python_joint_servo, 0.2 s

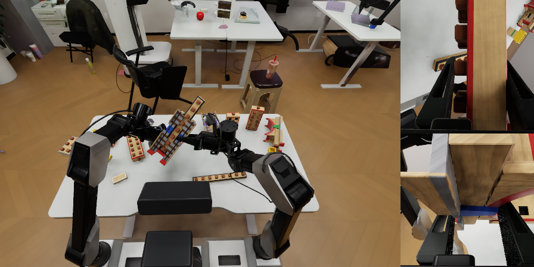R joints 30 105 -56 -42 44 34, 327 -7 269, 28 96 -3, 75 -24 -61, 38. L joints -21 127 -109 42 -39 -58, 395 48 152, 16 -71 -69, 37 -60 71, 43. Camera -86 -54 804, 62 -4 -78, -4 -100 1
right.servo_j([0.532, 1.825, -0.985, -0.738, 0.773, 0.591])
right.gripper.move(0.038)
left.servo_j([-0.372, 2.216, -1.904, 0.738, -0.685, -1.007])
left.gripper.move(0.043)

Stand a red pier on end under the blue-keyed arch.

right.gripper.move(0.000)
left.servo_j([-0.374, 2.204, -1.902, 0.743, -0.684, -1.007])
left.gripper.move(0.000)
